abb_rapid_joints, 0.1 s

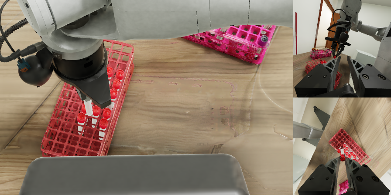R joints 8 -80 -11 -95 19 52 74, 339 78 180, 0 1 -100, 87 49 0, 13. L joints 151 -11 -115 -105 -81 -17 -69, 280 198 243, 22 -98 0, -93 -21 29, 25. Camera 6 -4 842, 44 -2 -90, -1 -100 1
T_ROB_R: MoveAbsJ [7.6,-80.1,-10.8,-94.7,19.0,51.6,74.1], vmax, fine, tool0;
T_ROB_R: g_MoveTo 13.3;
T_ROB_L: MoveAbsJ [150.8,-11.2,-114.8,-104.6,-80.8,-17.5,-68.9], vmax, fine, tool0;
T_ROB_L: g_MoveTo 25.2;

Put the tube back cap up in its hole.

T_ROB_R: MoveAbsJ [7.1,-80.3,-11.1,-94.7,18.9,51.7,73.4], vmax, fine, tool0;
T_ROB_R: g_MoveTo 0.0;
T_ROB_L: g_MoveTo 25.9;
